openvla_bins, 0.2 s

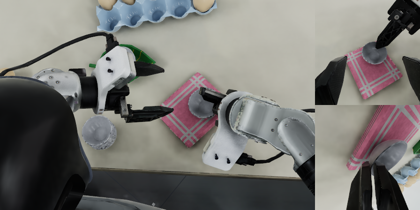R 105 1 751, -18 -10 98, -92 -34 -20, 4. L 7 -23 698, 94 -5 33, 20 88 -44, 68. Camera 727, -24 -38 -89

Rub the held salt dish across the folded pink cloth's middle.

121 128 130 128 128 128 0 128 128 128 128 128 128 211
